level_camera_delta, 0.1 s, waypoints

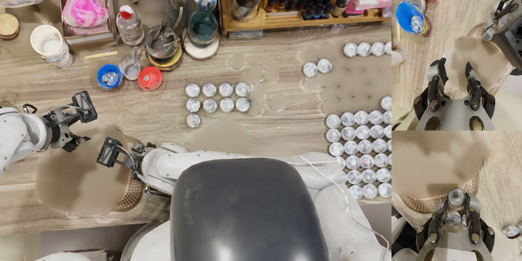R -156 1326 130, -40 90 17, 38 0 93, 38. L -287 1241 196, 41 89 19, 43 0 -90, 42. Camera 1342, 0 99 16, 100 0 0

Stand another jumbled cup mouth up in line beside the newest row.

R500480500500500500498 L500499501501500499501
